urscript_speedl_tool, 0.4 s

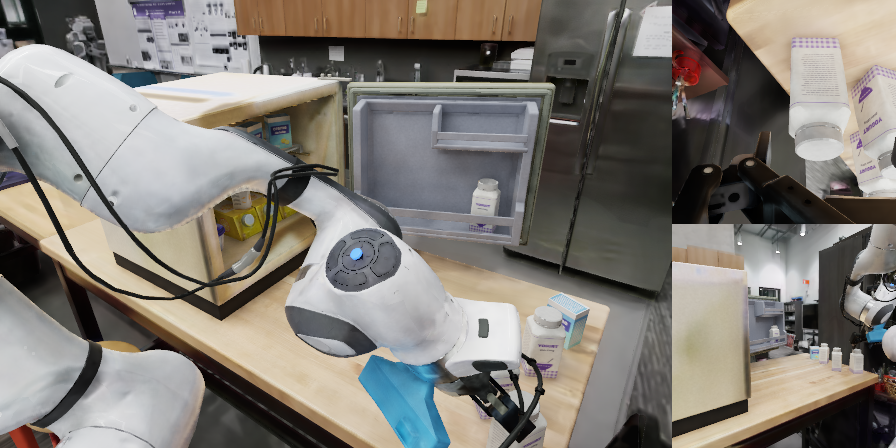R 193 477 413, 53 82 23, -39 0 92, 85. Camera 622, -2 44 90, 100 4 0

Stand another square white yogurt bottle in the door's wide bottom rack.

speedl(in_tool([-0.001, 0.001, 0.073, 0.00, 0.00, -0.02]), a=5)
rq_move(1)
